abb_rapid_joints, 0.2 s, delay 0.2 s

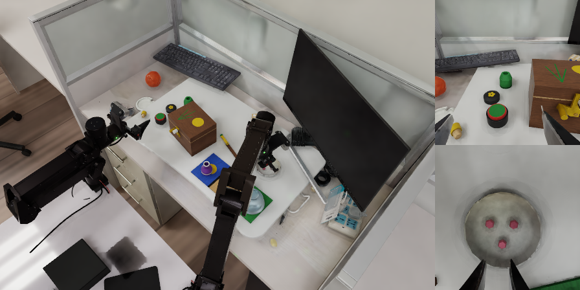R joints 25 127 115 -63 10 40, 457 -117 54, 27 -4 -96, -28 -96 -4, 23. L joints 3 0 2 -3 0 -1, 244 314 127, 100 5 -7, 5 -100 3, 87. Camera -150 -491 1063, 43 43 -79, 71 -70 0
T_ROB_R: MoveAbsJ [25.0,126.5,115.0,-62.8,9.8,40.4], vmax, fine, tool0;
T_ROB_R: g_MoveTo 23.3;
T_ROB_L: MoveAbsJ [3.4,-0.4,1.7,-3.0,-0.3,-1.4], vmax, fine, tool0;
T_ROB_L: g_MoveTo 87.4;

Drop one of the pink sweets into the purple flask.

T_ROB_R: MoveAbsJ [25.4,128.5,118.4,-66.6,11.3,41.5], vmax, fine, tool0;
T_ROB_R: g_MoveTo 22.8;
